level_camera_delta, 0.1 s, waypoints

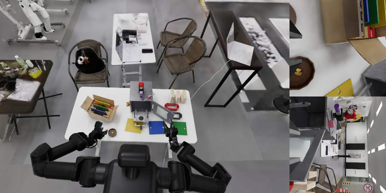R 205 1152 533, -17 11 98, 98 0 18, 39. L -323 1304 511, 26 73 63, 91 2 -41, 36. Camera 1380, 2 83 56, 100 -2 0

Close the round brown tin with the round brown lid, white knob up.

R500500500499500500501 L452505488506478497509
